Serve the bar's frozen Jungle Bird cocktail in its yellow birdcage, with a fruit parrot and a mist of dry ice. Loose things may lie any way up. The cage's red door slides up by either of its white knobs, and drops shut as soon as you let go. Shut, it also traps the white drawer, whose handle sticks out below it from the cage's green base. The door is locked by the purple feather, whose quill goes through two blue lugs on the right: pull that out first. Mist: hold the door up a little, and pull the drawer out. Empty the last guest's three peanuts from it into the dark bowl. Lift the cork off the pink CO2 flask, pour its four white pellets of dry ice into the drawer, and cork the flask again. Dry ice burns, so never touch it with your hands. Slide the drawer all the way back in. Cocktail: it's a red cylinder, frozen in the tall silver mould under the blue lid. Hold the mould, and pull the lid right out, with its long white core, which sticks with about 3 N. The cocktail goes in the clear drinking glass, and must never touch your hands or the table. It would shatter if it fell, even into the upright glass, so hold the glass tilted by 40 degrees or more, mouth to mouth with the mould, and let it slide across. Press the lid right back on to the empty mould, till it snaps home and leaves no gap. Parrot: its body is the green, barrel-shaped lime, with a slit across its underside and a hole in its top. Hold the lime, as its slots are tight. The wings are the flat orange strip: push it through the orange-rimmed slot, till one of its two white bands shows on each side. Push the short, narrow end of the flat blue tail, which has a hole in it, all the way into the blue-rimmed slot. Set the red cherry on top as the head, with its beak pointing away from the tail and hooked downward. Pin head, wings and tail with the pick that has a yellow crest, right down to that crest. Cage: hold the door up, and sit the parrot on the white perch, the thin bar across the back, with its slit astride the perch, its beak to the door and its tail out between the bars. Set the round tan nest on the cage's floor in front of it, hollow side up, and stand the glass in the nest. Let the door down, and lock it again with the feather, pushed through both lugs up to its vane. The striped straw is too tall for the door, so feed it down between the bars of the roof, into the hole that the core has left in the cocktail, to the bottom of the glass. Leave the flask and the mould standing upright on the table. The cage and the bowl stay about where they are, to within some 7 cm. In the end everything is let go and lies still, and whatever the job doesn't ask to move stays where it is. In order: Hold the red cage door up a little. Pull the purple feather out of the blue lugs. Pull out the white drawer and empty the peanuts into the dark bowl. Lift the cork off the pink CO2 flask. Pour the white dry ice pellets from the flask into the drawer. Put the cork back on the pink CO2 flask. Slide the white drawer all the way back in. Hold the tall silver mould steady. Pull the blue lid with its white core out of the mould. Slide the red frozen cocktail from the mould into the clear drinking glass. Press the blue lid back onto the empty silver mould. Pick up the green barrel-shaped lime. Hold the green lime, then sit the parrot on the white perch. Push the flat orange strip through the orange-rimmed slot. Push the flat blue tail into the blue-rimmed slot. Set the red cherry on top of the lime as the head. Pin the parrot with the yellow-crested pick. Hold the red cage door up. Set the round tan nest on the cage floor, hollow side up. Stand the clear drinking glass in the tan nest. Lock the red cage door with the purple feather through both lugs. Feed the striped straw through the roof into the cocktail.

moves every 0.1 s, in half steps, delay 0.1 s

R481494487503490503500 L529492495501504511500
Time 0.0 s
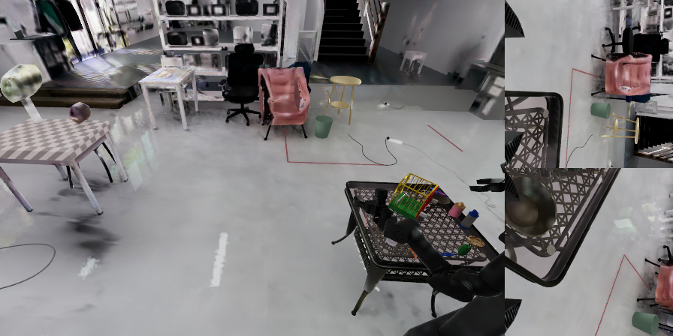C537 R819729513457558569585500553095e839724399 L654731493500528596600497501095e701725363

R465490473504478506500 L556484490501508522500
R466492469504478506500 L565484489501510522500e485498446
R468492470506480506460e534496474 L564486486502510520500e472494441
R462492468506476508460e541494474 L569488484500512523500
R474494470505478504460 L568490486501512522500
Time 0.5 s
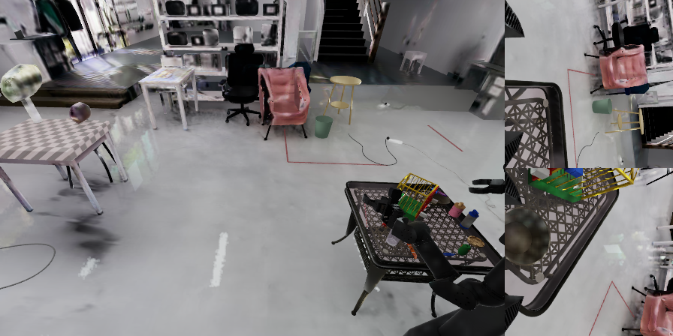C537 R809726507441552562573502568082e843724394 L666727491501527596599515495095e699724354

R468492470504478506469 L566486487503510522500
R461490465506476506485 L569486484502510524500e475488457
R469492472504480506493e534492486 L562490486502510520500e468486464
R466492469504478506500e542488489 L560492485503512522483
R461490465507474505500 L568492481503512527483
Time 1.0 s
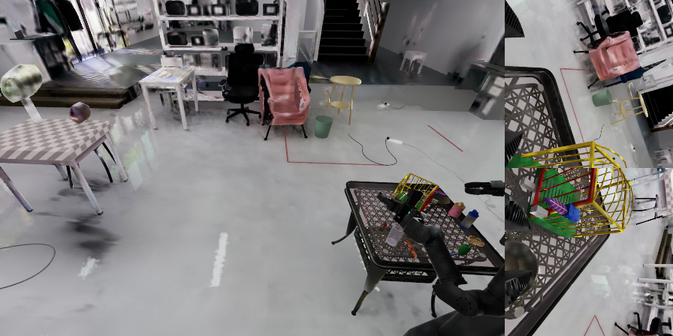C537 R799723499426545550557502582043e849723390 L682724487504525597593535487094e695722345

R469496472502480505500 L556496485502510520486
R464496471504478508500 L556498484504510520471
R452490460507470509500e530490500 L562496479505512527477
R469496472502480505500e534488501 L550500483502510518483
R494506492 L546502482504510518484
